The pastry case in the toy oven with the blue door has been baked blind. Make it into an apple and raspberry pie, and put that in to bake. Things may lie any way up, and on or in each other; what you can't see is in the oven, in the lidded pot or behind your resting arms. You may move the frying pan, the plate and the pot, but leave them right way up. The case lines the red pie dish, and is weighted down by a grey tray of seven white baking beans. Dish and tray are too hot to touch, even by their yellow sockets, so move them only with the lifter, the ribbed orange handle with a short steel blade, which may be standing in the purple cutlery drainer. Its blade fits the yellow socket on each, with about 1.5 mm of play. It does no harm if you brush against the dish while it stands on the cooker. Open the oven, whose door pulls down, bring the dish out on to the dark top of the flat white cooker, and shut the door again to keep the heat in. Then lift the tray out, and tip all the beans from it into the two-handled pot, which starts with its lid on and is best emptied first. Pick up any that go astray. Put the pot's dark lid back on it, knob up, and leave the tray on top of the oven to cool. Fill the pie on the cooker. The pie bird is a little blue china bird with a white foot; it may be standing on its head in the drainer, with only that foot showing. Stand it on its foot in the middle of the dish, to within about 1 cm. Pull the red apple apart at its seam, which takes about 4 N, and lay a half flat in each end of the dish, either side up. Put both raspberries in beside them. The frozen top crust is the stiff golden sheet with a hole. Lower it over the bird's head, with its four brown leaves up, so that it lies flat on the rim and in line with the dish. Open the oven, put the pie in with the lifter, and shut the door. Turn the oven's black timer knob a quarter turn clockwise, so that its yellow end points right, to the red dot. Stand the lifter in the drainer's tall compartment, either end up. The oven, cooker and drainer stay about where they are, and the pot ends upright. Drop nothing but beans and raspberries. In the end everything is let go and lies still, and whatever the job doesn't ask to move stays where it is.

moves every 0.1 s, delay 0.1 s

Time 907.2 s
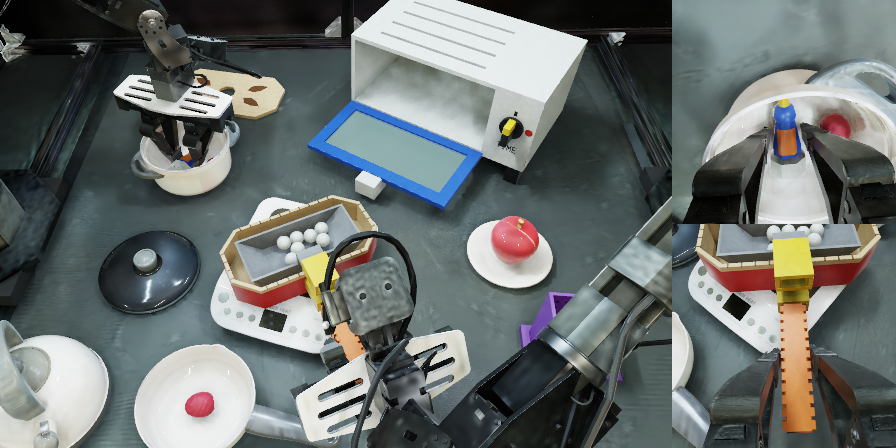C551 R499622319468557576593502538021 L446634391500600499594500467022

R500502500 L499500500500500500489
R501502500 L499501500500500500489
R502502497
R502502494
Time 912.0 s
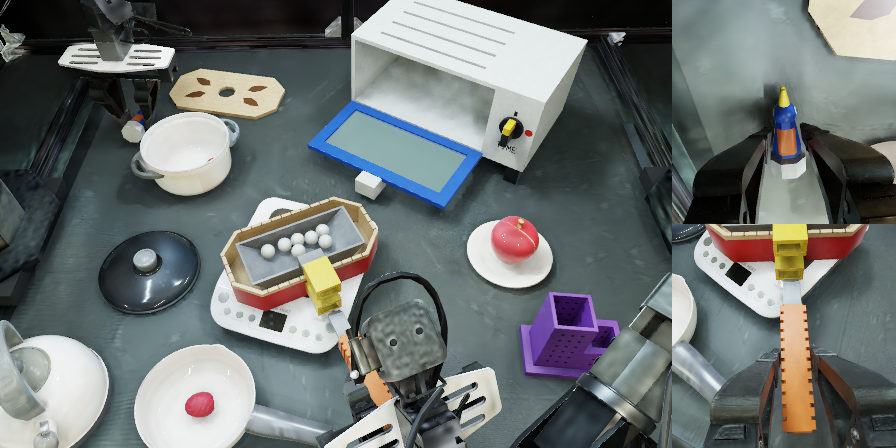C551 R504622310466556575591501541021 L424633411501600500600499492021

R499475501
R498478502 L499501499499500500516
R498483500 L500500499500500500516
R498488500 L500500499500500500512
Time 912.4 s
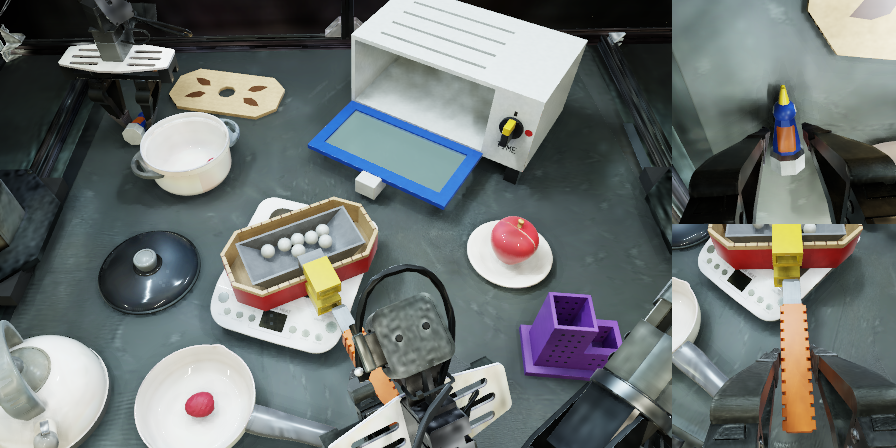C551 R505618309466556576591500541021 L424633411501600500600499492029

R498490501
R498490500
R499493500
R499496501
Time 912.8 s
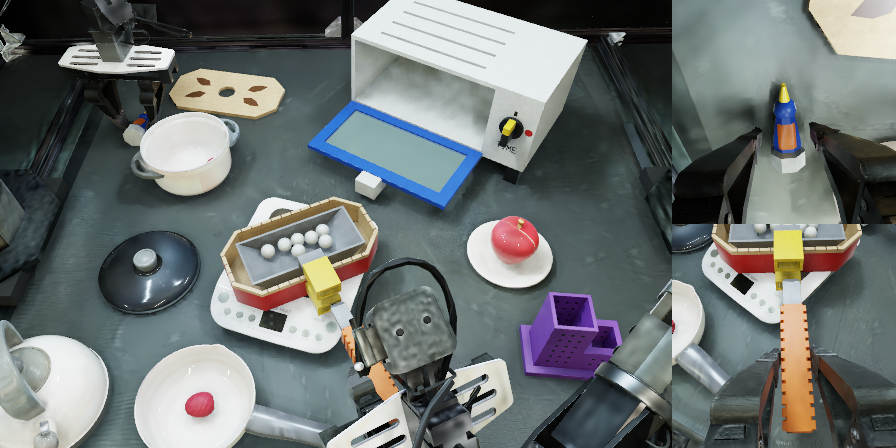C551 R504616309466556575591501541021 L424633411501600500600499492036

R499498501
hold
R500499501
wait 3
L500489500
L500478500
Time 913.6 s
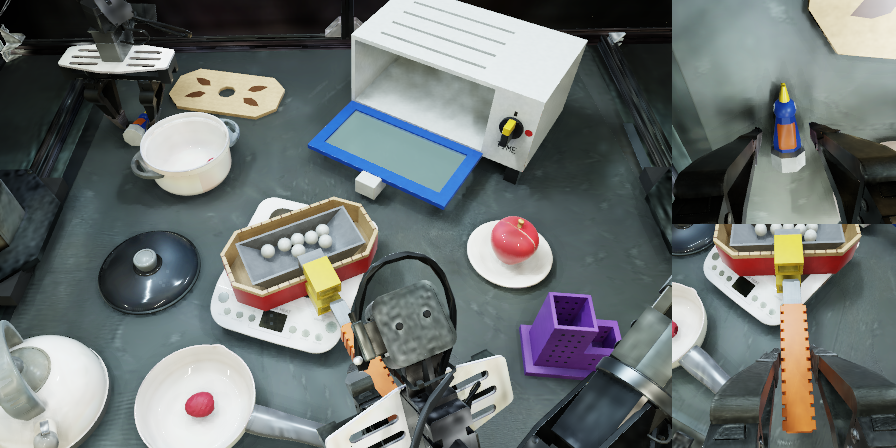C551 R504616309466557575591501541021 L424633411501600500600499492036

L505467502501503501500
L513461505503506500500
L514466505503506500500
L520468505504509501500
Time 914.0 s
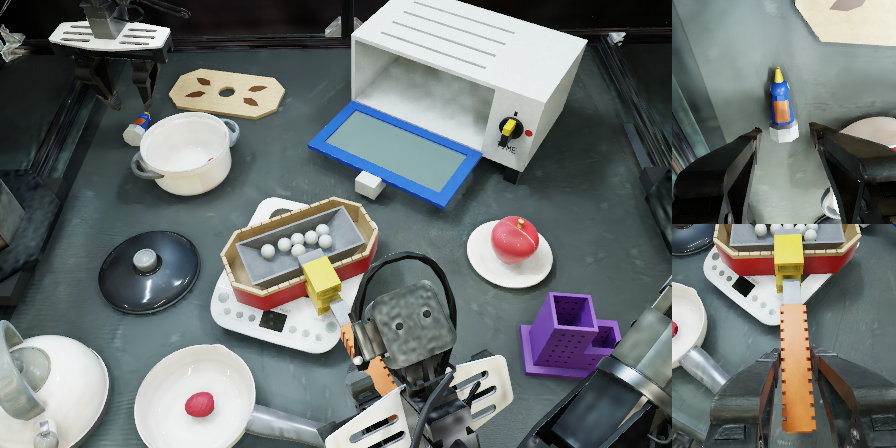C551 R504616309466557575591501541021 L425623410500600500599500488036

L526468505505513502500
L527470505506514502500
L529470504506515502500
L531469504507517502500
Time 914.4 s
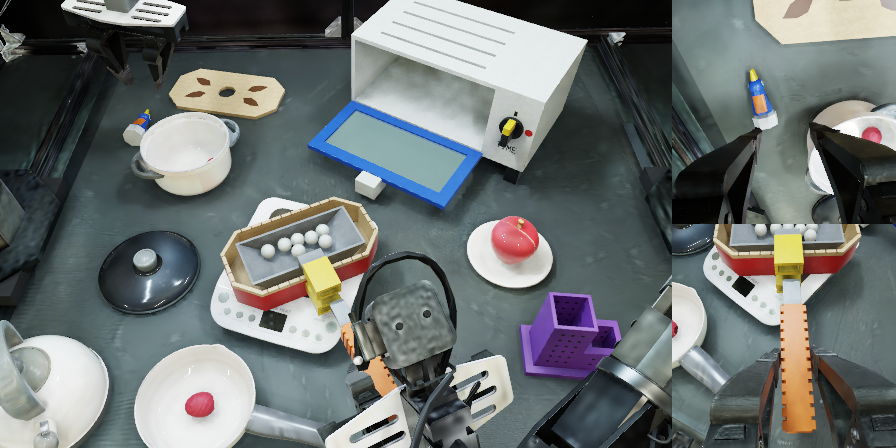C551 R504616309466557575591501541021 L432613411497600505596504474036

L526475503506514501500
L527478502506516501526
L530477501507518502526
L535478499508521503515
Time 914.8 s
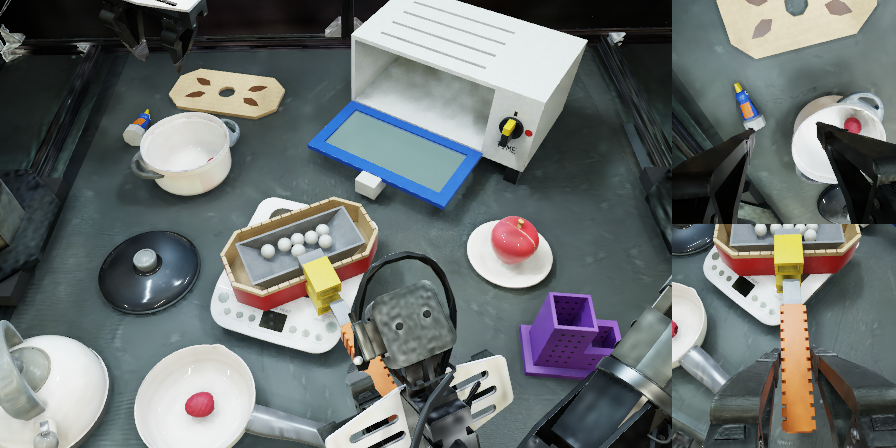C551 R504616309466557575591501541021 L441605411497599512590508457053

L537480496508522503500
L536485496508522503500
L535488495509522503500
L534492494509522503500
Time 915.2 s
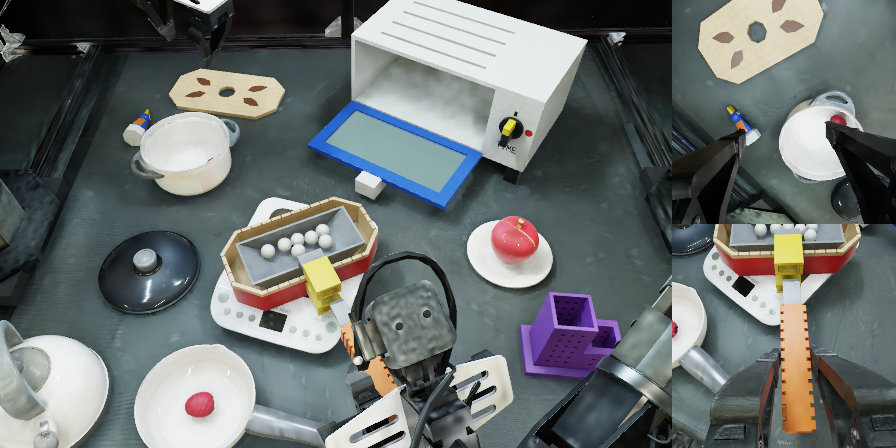C551 R504616309466557575591501541021 L452599409497598522575516436061

L534496492508522503500
L533500491508522503500
L533503490508521502500
L533507489509522502500
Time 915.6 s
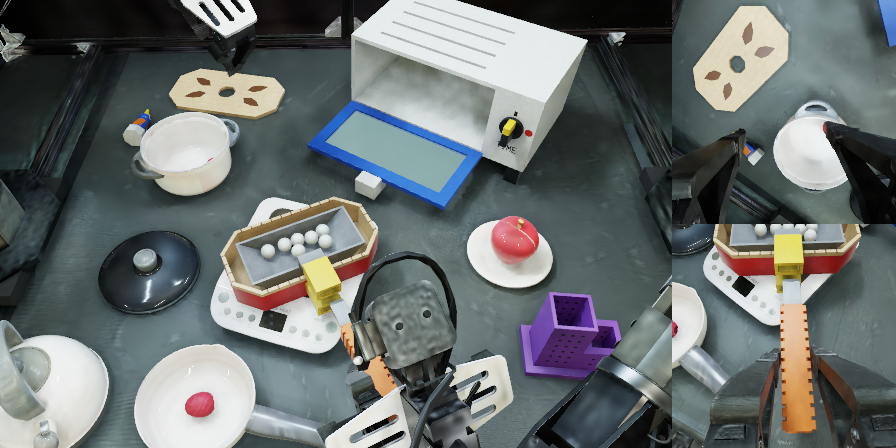C551 R504616309466557575591501541021 L462599406499595531555526421061

L532509489509522502500
L531513487508522502500
L529516486508522503500
L527519485508522503500
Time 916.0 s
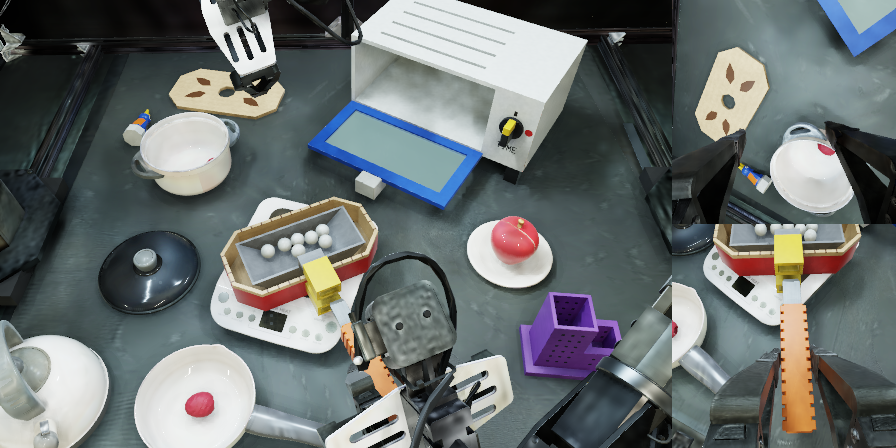C551 R504616309466557575591501541021 L472603401506592539533536412061

L526521485508522503500
L526522485508522503500
L525523486508522504500
L524524486508522504500
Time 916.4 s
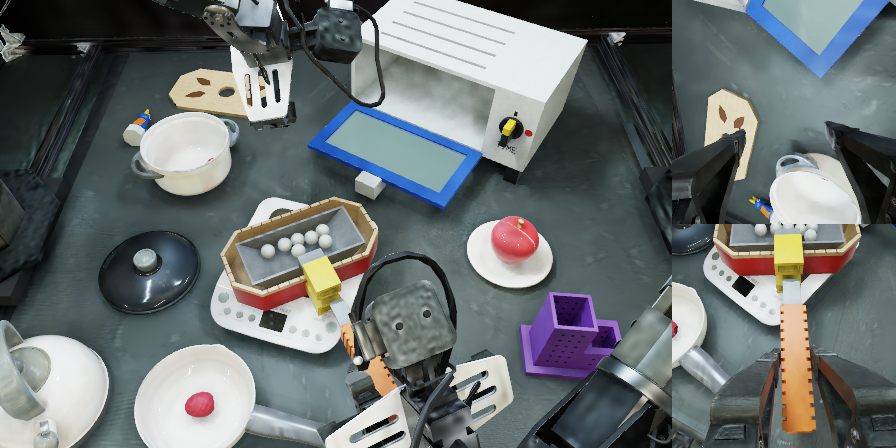C551 R504616309466557575591501541021 L481611396513588545508545411061

L523523487508522503500
L524520488508522503500
L523516490507521503500
L516512493505515502500
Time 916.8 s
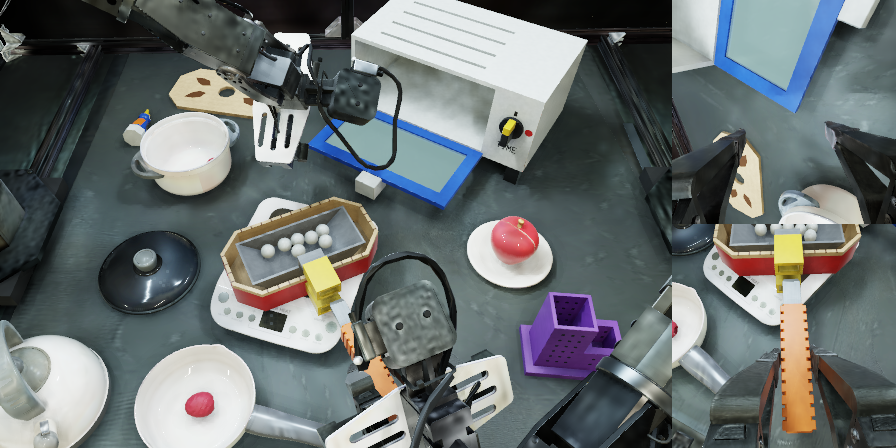C551 R504616309466557575591501541021 L489618392522585549483552416061

L514507496505513502500
L515504498505513502500
L515503498505513502500
L512501498503509500500
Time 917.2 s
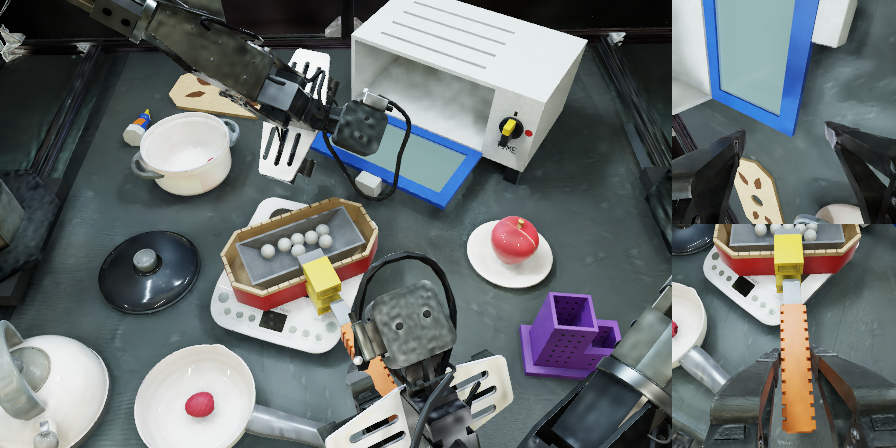C551 R504616309466557575591501541021 L493621391527583550468556424061

L512498499502508499500
L511495500503507500500
L512494502503507500500
L512494502503507500500
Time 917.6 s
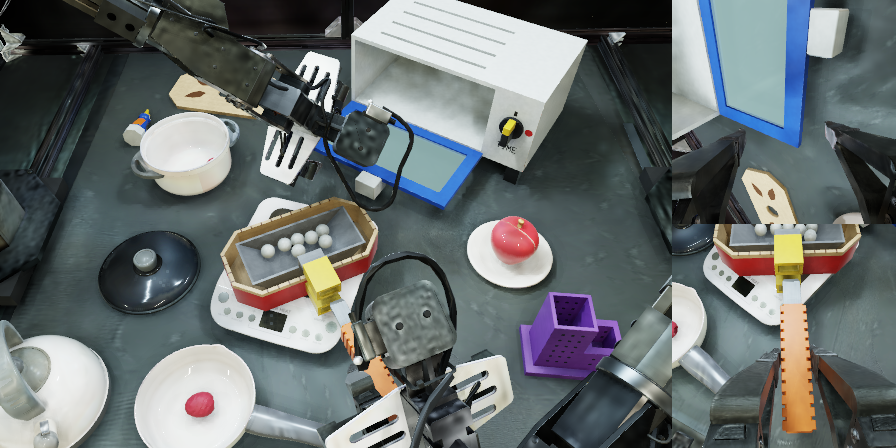C551 R504616309466557575591501541021 L496622390530581550460558429061

L513493502502506499500
L510495500501504499500
L507495500
L506495501
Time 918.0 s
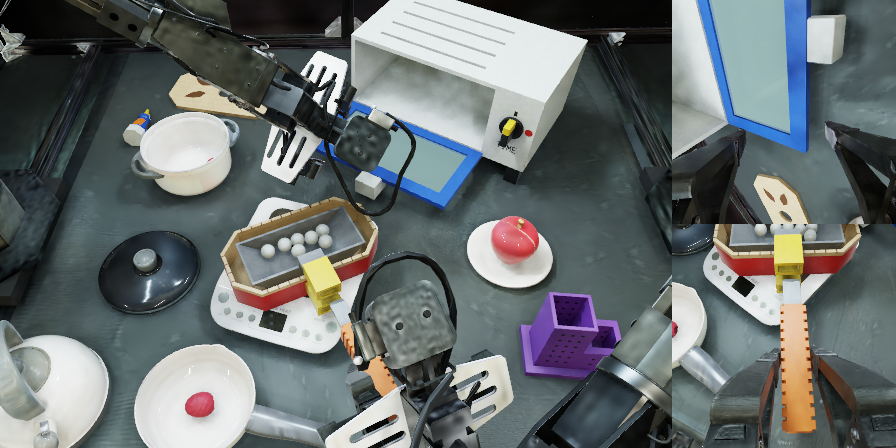C551 R504616309466557575591501541021 L498621390532581549455559433061

L506495502
L506495501
L504497501
L502498502
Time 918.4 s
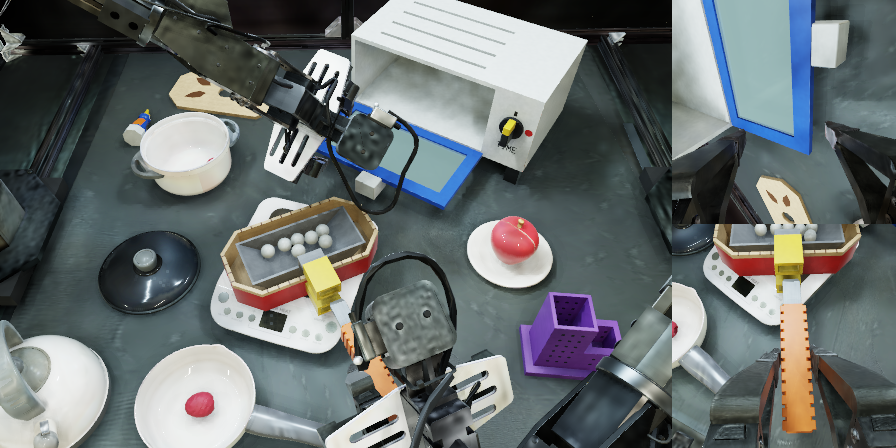C551 R504616309466557575591501541021 L499620390533580549455559434061

L501499502
hold
hold
hold
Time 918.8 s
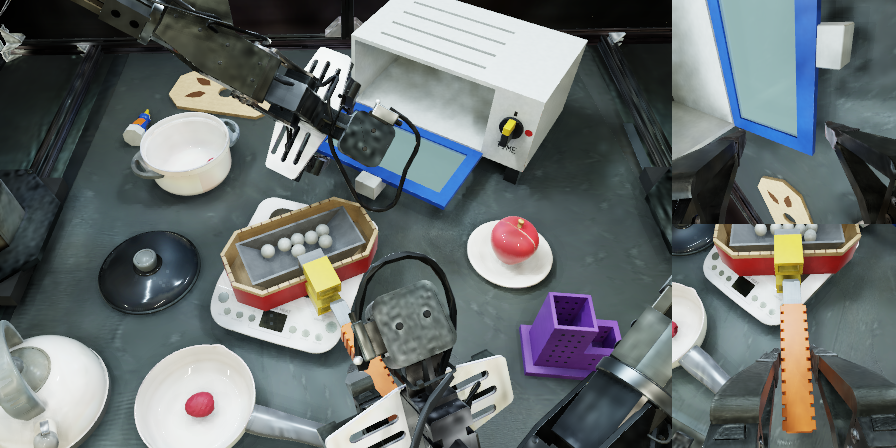C551 R504616309466557575591501541021 L499620391534580549455560433061

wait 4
R498500503 L502506503
R497499504 L503510506
R496499505500499499490 L506515510
R496498506 L506516512
R497498505 L506515511499498499500
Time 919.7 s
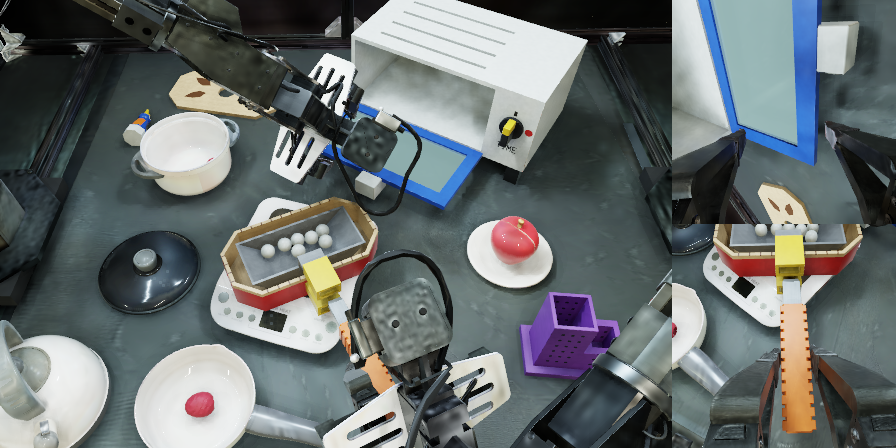C551 R504616310466557575591500541021 L500624393534580549454560434061

R498497503 L506514510
R498498504 L504508505
R496498505 L502503502
R496498506
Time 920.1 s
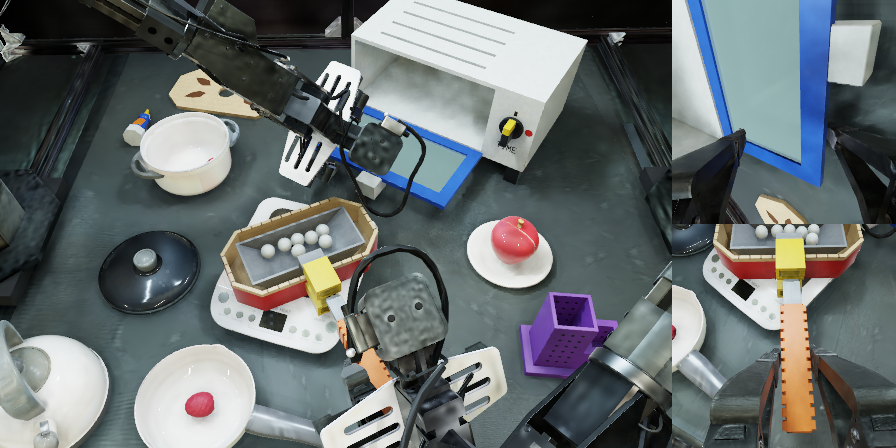C551 R503616311466557575591500541021 L502628396533580549455559433061

R496498508
R497499508 L501492499
R496498507 L500486498501499499500
R496498507 L499479498502500499500
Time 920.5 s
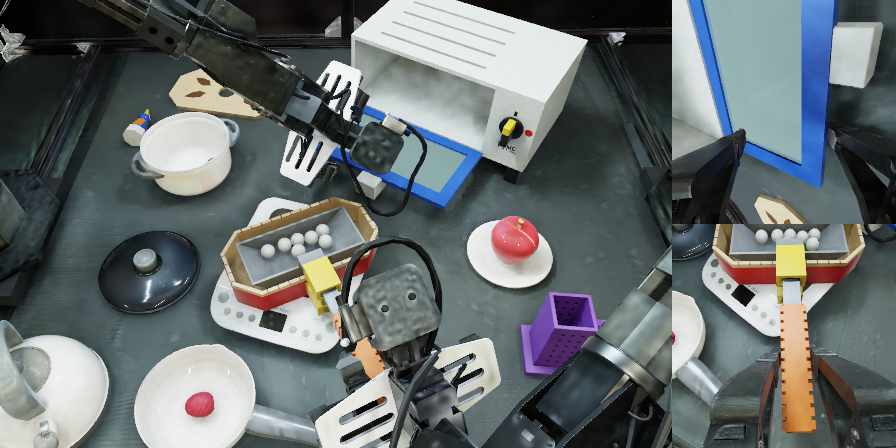C551 R502616313466557575591500541021 L502628396533581549456559433061

R496498507 L501473497502500498500
R497498505 L502471497502501497500
R498498503 L504467498503501496500
R498498502 L506463501503501495500
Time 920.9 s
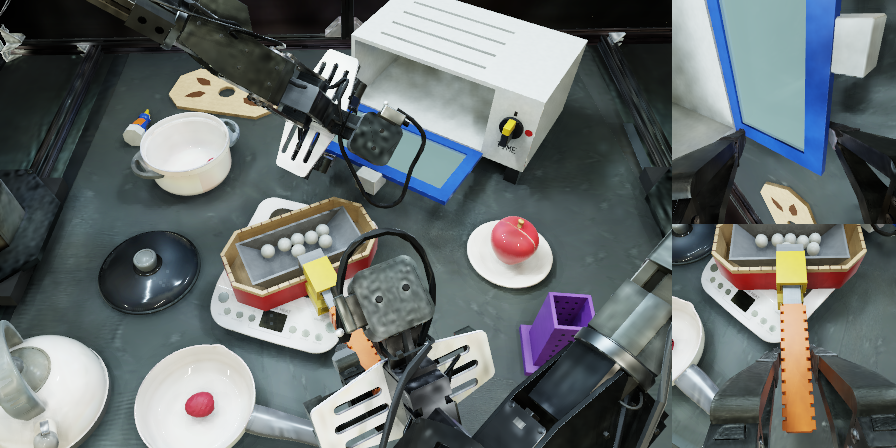C551 R501616314466557575591500541021 L501623396532580551456560434062

R499498501 L507460503504501495500
R499498501 L510457508504501495500
R498498501 L513454512505501494500
L516455517506500494500
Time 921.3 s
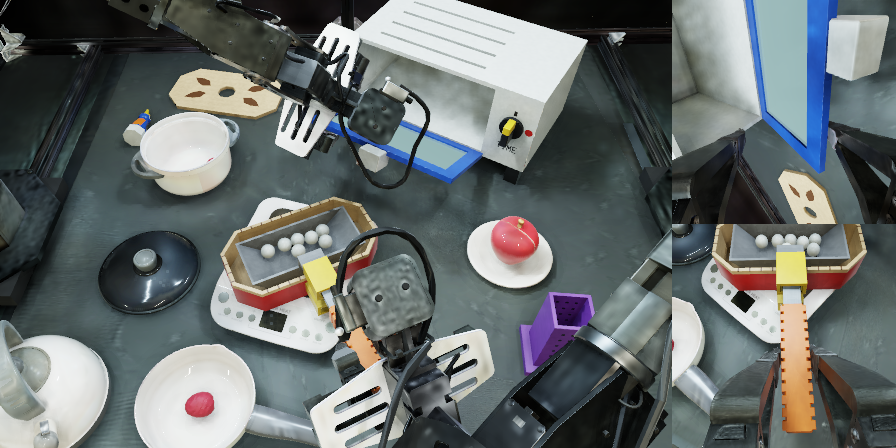C551 R501615314466557575591500541021 L502614397534577554456564437062

L518457522506500493500
L519463526506500493500
L518468527505500494500
L514476523505500495500
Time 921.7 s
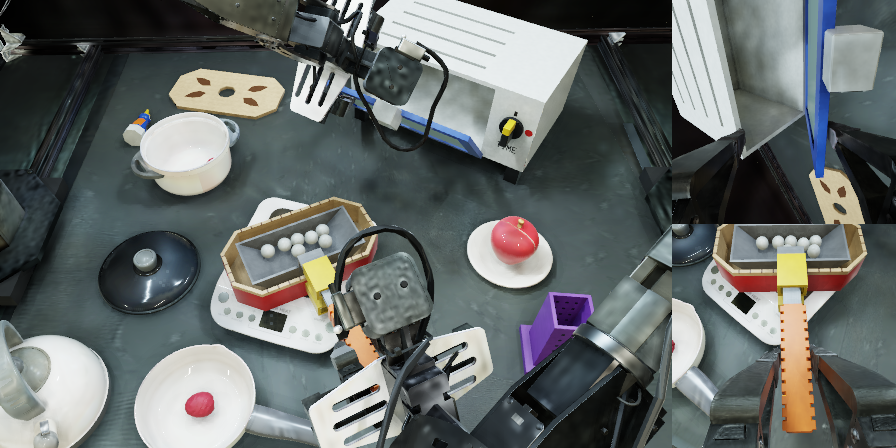C551 R501615315466557575591500542021 L508603403538572558460570441062

L512483520504500496500
L511487518504500497500
L510489517503500497500
L507491512502500498500
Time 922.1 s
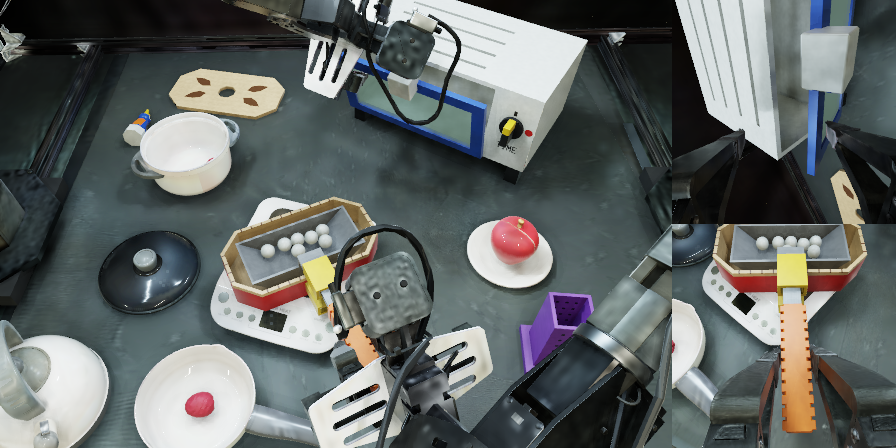C551 R501615315466557575591500542021 L511599409541568561462573443062

L506493510
L506493510502500498500
L506494511503500498500
L505494510502500498500
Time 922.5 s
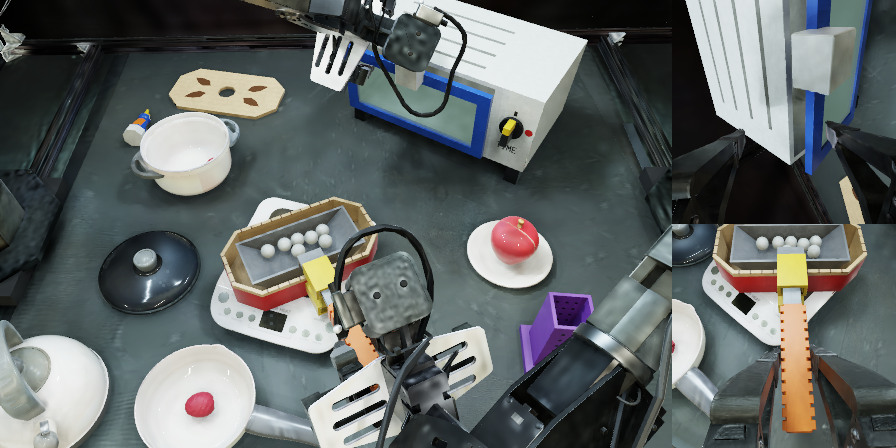C551 R501615315466557575591500541021 L513598412541567562463574445062

L505495510
L505495510
L504494509
L503494506
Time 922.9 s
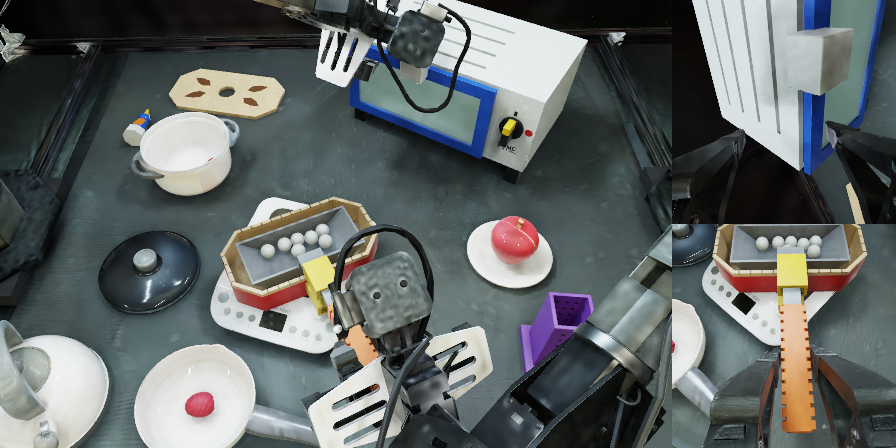C551 R501615315466557575591500541021 L515598414542566562463575445062

L501495505
L501495504
L501495503
L502494503
L501495503
L500495503
L500496503
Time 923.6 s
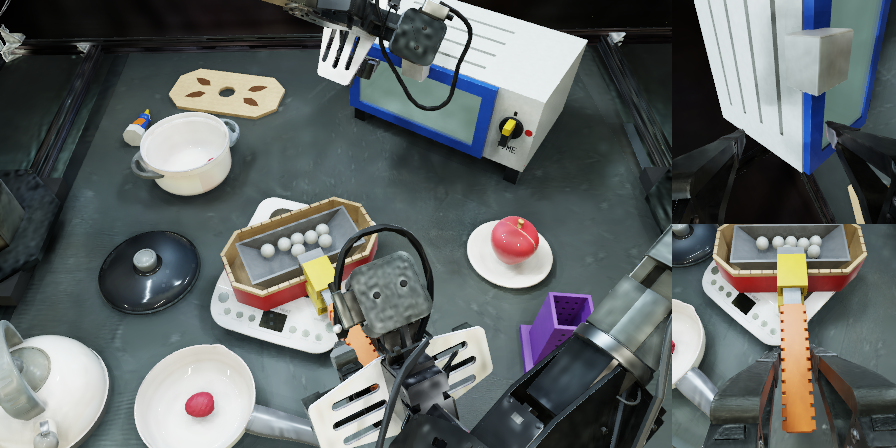C551 R501615315466557575591500541021 L515598414542566562463575445062

L501495502
L500496501
L501496500
L501497499
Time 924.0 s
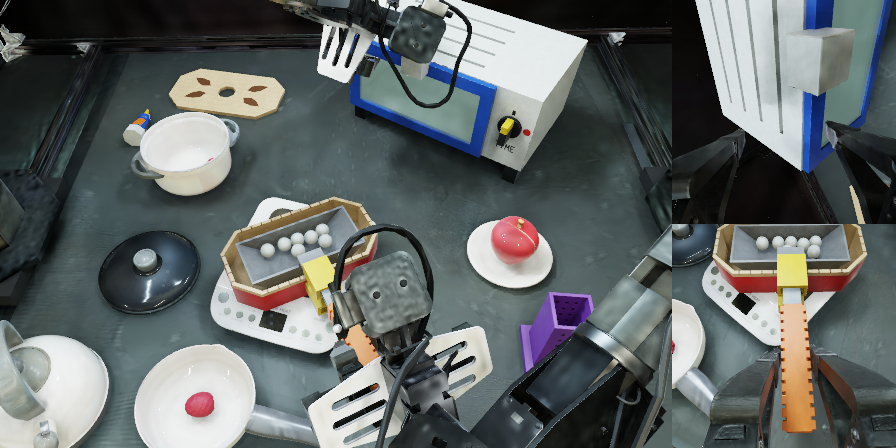C551 R501615315466557575591500541021 L515598415542566563464575445063

L501497499
L501497499
L501497499
L501497499
L501497499
L501497499
L501497499
L501498499
L500498499
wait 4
R499500504 L495492493
R497500510 L489485486
R496500512500501499490 L478484478495498499500
R496501514 L467502474489496502500
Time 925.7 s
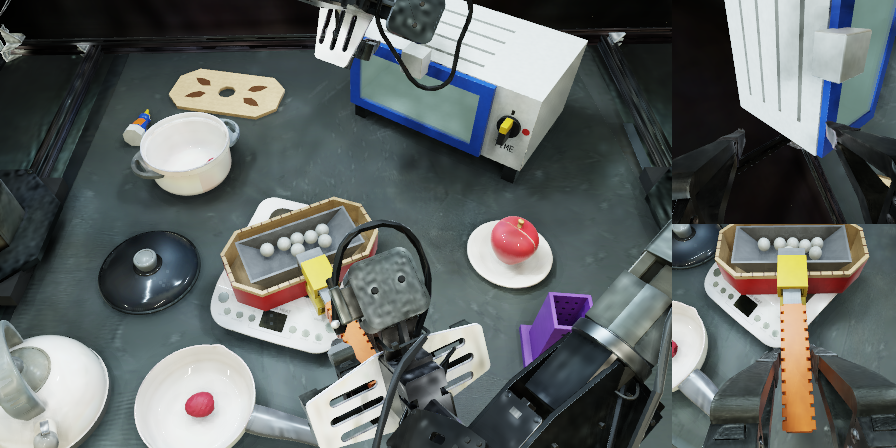C551 R500615315466557574591501542021 L514589414545563564467578446063

R497502512 L466514479488496504500
R499501507 L463523482485495504500
R501501504 L458530483482494504500
R501502503 L466530487485495505500
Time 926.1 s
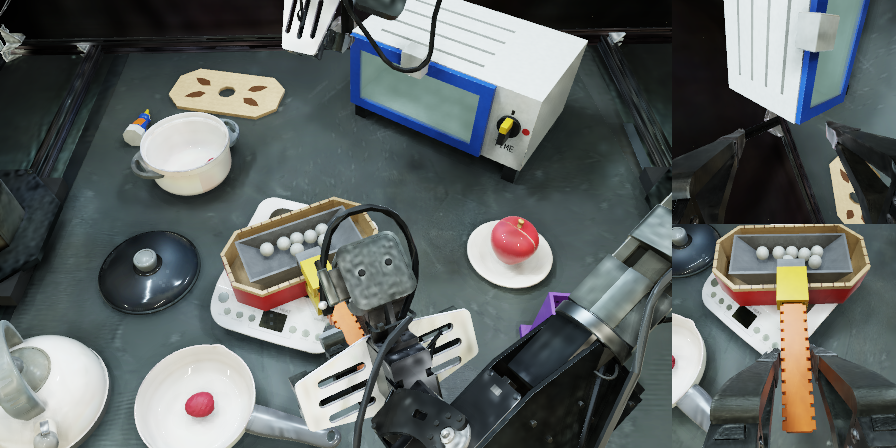C551 R499614318467558575591500540021 L504585407544569557473571435063

R501503503 L465532489484495505473
R501502503 L461536488482494504473
R501502503 L465534490484494504484
R501499503503500500490 L465535489484495504500
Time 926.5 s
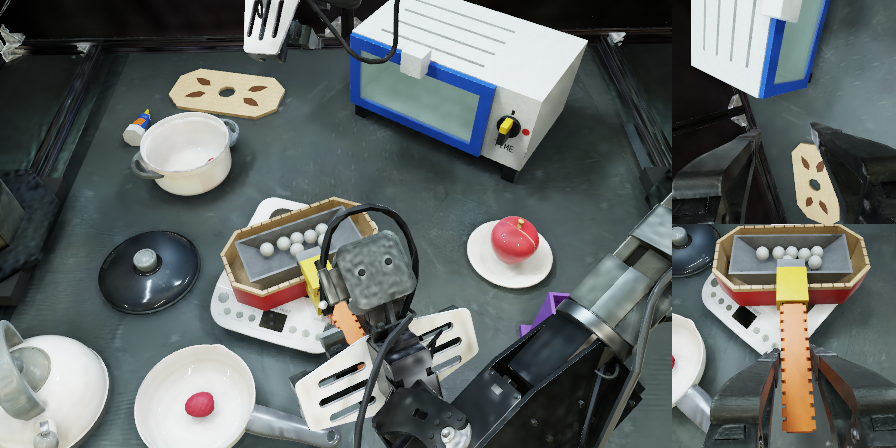C551 R499615318467558575591500541021 L494588403543577547478559422037

R501495502505500501490 L462539486482495504500
R501495501505500502490 L466536488484495504500
R501492499504500501490 L465538488483494505500
R501487497 L461542486481494505500
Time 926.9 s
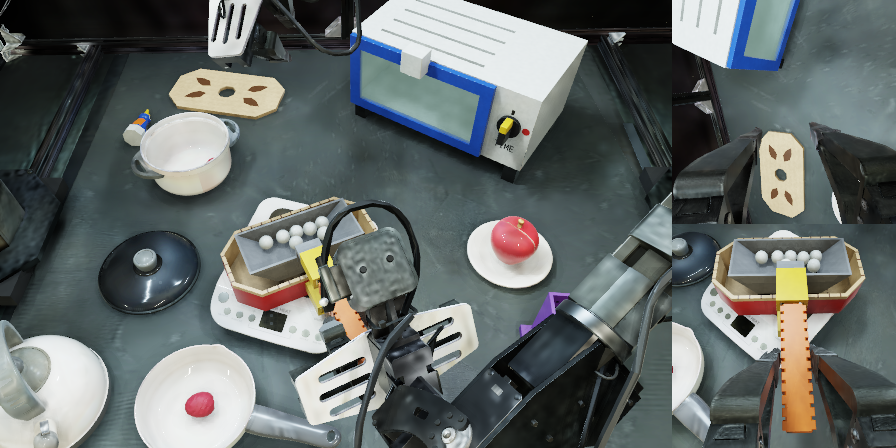C551 R499613320467554577592499540021 L484592400543583536484546413036

R501488497502500501490 L465540487483495504500
R499481495 L464541487483494504500
R499477494 L463543484481494504500
R499476494 L465542486482494504500
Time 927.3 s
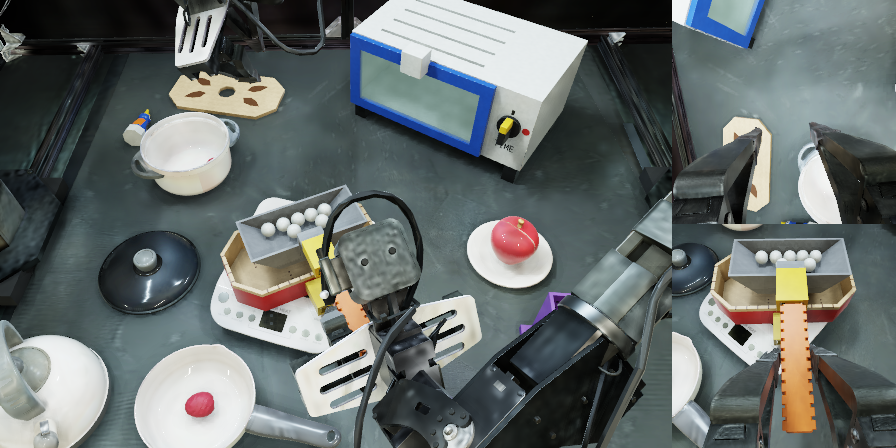C551 R499609321468552579592498539021 L474598397543587524490532406036

R499479493 L467541487483494504500
R499483494 L469540487484495504500
R499486494 L471538487485496504500
R500488494 L475535488487496504500
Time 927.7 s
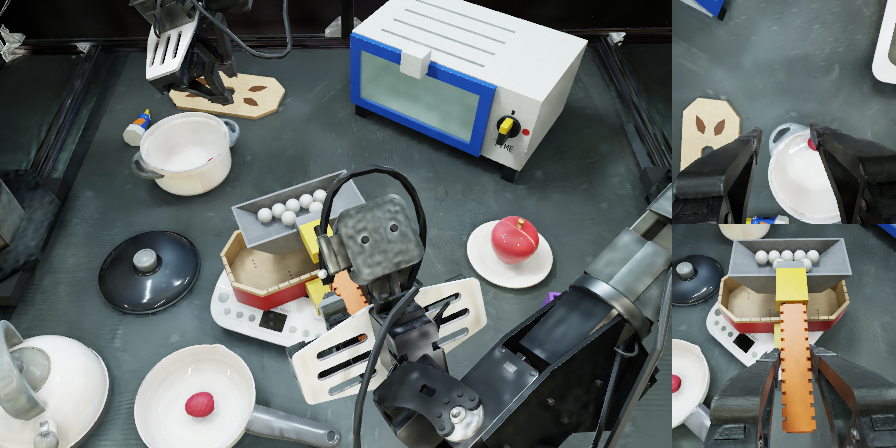C551 R499604321467552579592498539021 L466604394544589514495518402036

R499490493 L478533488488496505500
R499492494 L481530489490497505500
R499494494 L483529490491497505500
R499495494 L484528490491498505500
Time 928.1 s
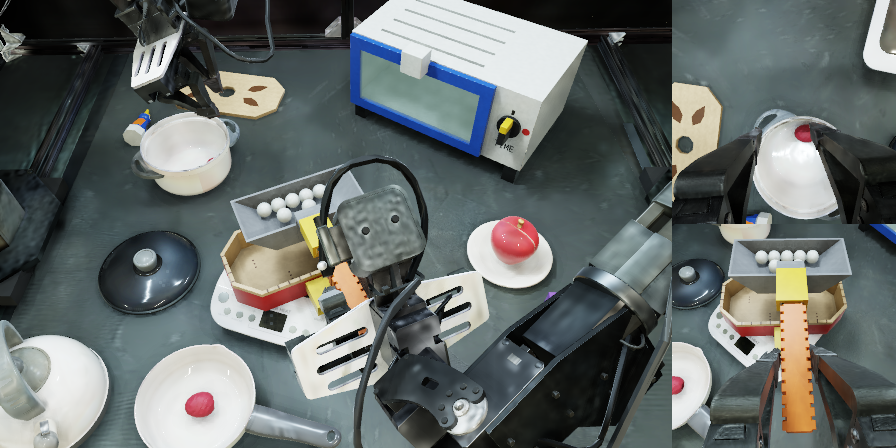C551 R499602321467552579592498539021 L461608393544589508498510401036

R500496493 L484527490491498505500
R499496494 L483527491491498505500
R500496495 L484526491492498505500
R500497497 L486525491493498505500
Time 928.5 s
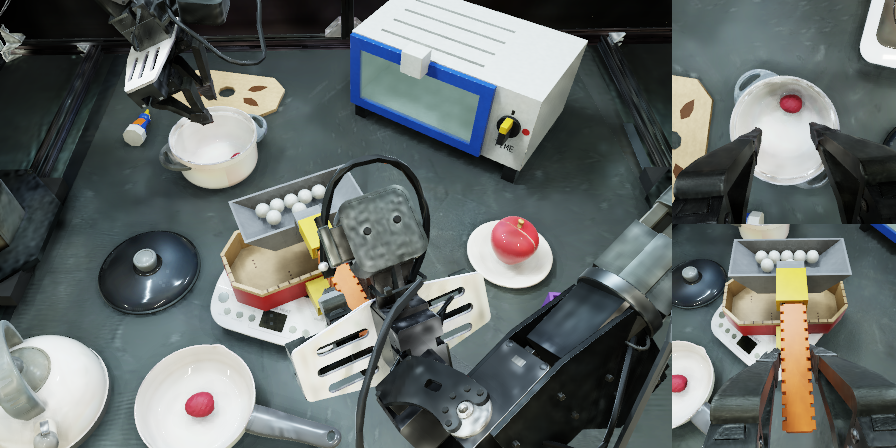C551 R499601320467552579592499540021 L459610392545589505500506400036

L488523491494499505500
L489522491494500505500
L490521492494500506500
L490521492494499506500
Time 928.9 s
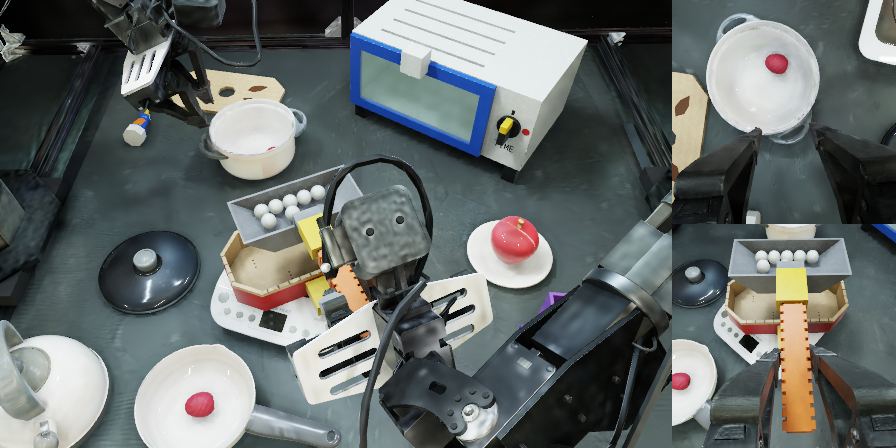C551 R499600320466552578592499540021 L458611392545589504500505400036

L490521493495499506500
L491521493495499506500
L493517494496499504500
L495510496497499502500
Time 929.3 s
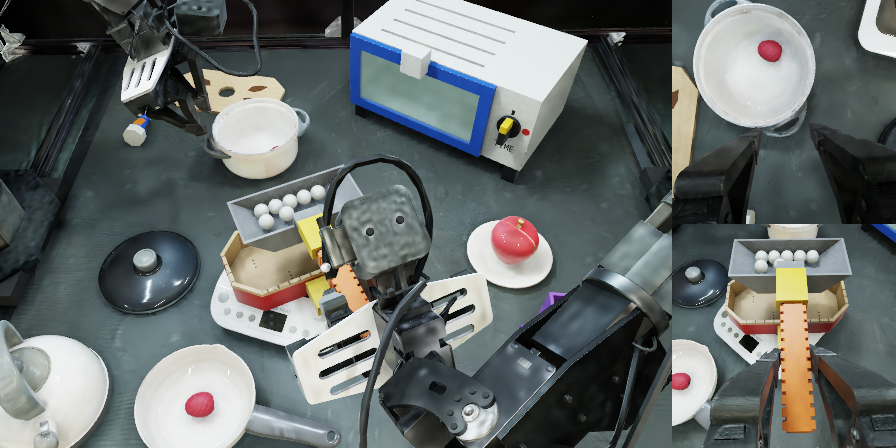C551 R499600320466552578592499540021 L456615391542591502500502400036

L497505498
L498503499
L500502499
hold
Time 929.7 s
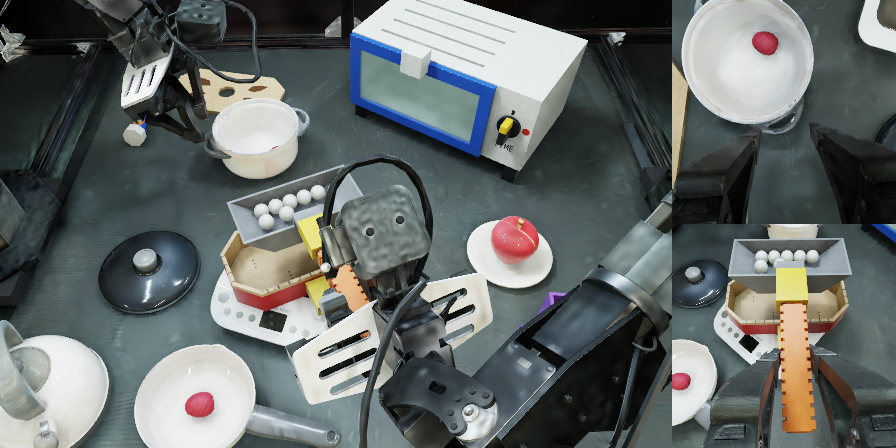C551 R499600320466552578592499540021 L455616390541591500501500400036

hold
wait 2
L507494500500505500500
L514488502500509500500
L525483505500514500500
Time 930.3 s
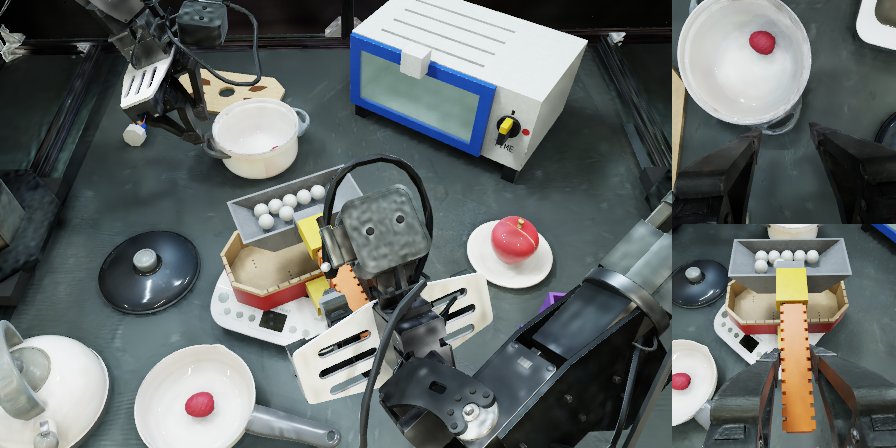C551 R499600320466552578592499540021 L456616390540592499498499400036

L531482506500518499500
L534487506500520499500
L534492506500519499500
L524494505500512499500
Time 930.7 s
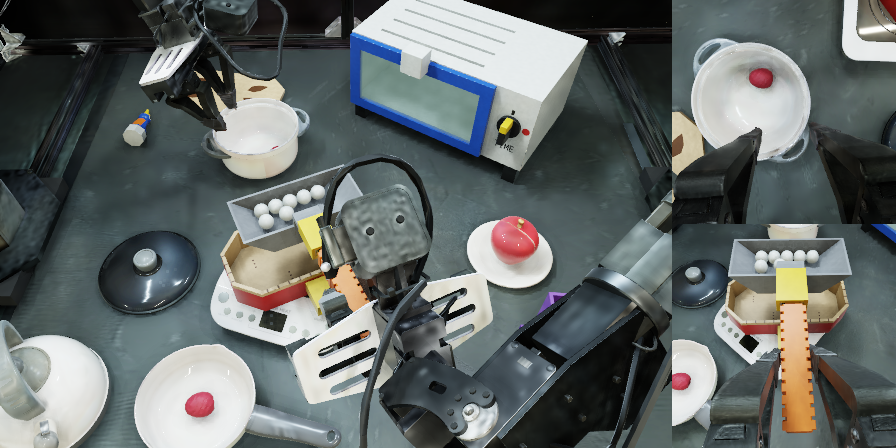C551 R499600320466552578592499540021 L465613391538592490475500403036

L521499504500510499500
L520501504500510499500
L520502504500509499500
L518500502500508498500
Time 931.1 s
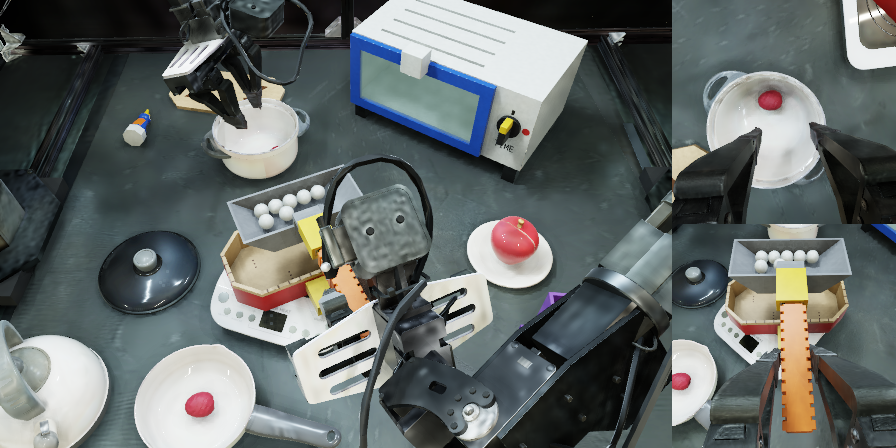C551 R499600320466552578592499540021 L472614393536592484463499407036

L513498502500505498500
L511498501500504499500
L511499501500504499500
L511500500501505499500
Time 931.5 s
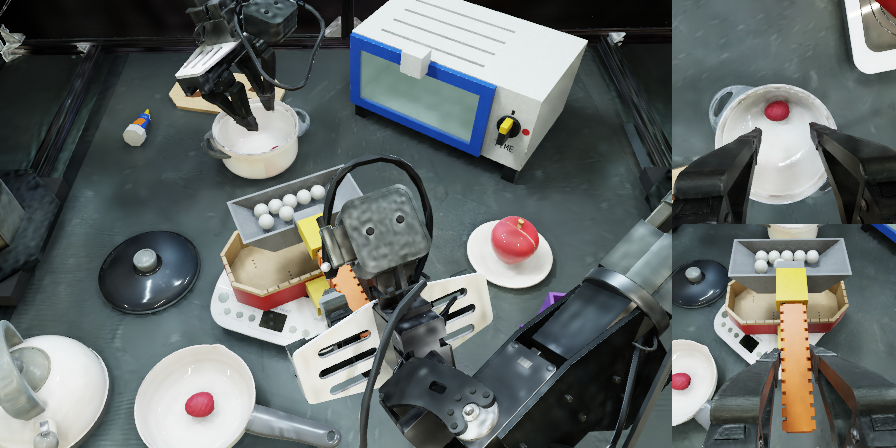C551 R499600320466552578592499540021 L475616393535592482457499410036

L511499501501505498500
L511499501501505498500
L510498502500504498500
L508496501
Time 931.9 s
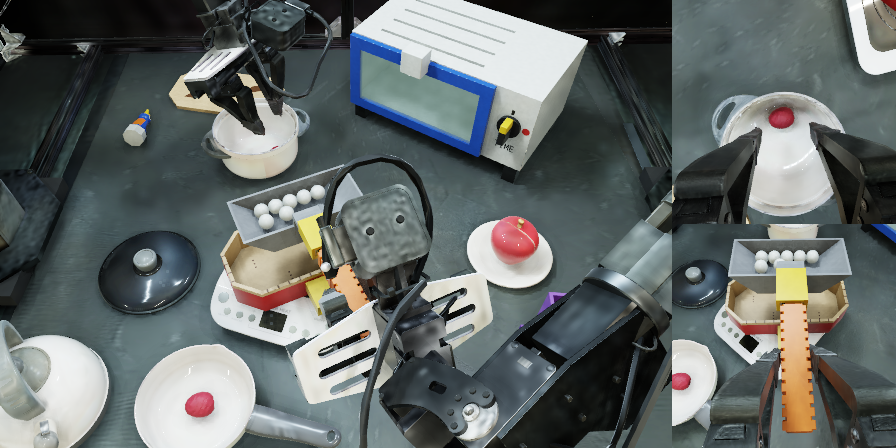C551 R499600320466552578592499540021 L477618393534592480452499412036

L506494501
L505494500
L504494501
L504494501
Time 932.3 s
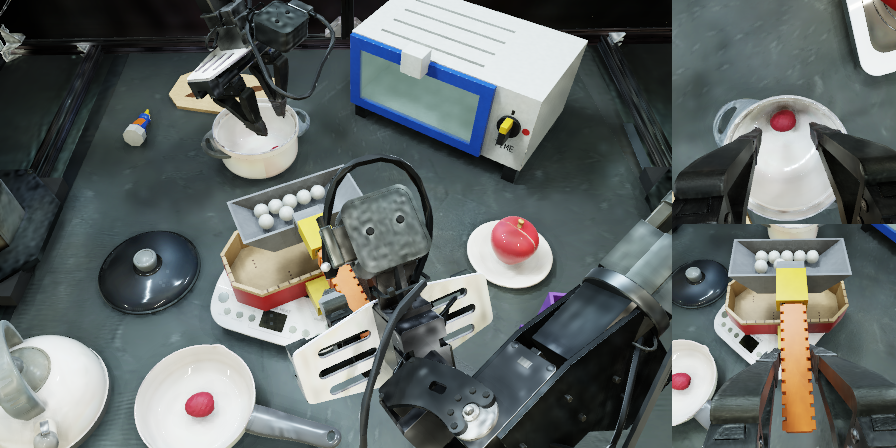C551 R499600320466552578592499540021 L478618393534592479451499413036

L503495501
L503496501
L502498500
hold
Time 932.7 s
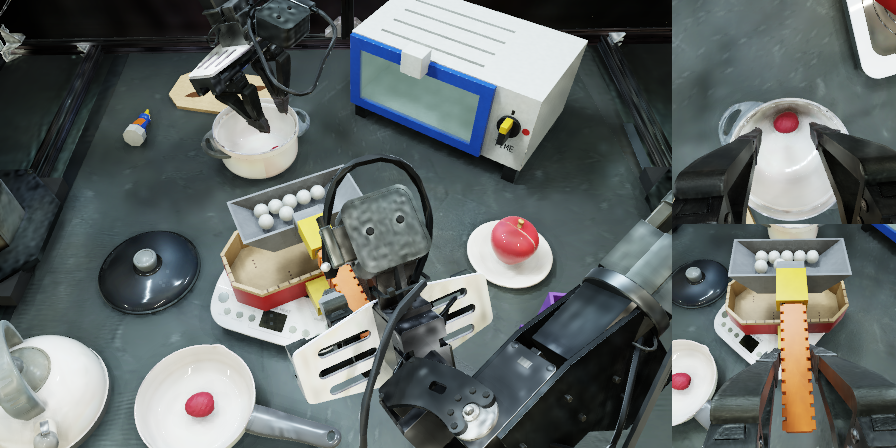C551 R499600320466552578592499540021 L479617394535591479451499413036

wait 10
L499507500
L498515499
L497526498
L495535497
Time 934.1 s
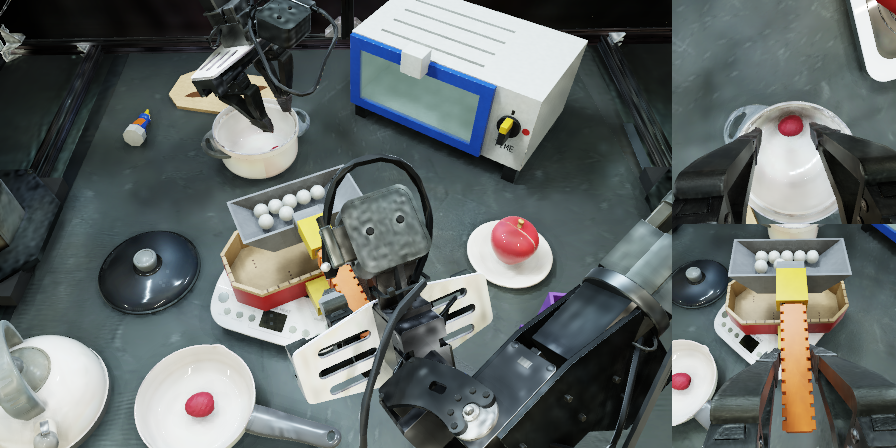C551 R499600320466552578592499540021 L480618394537591481451502413036

L495536496
L495533497
L495528497
L494527496499499503500
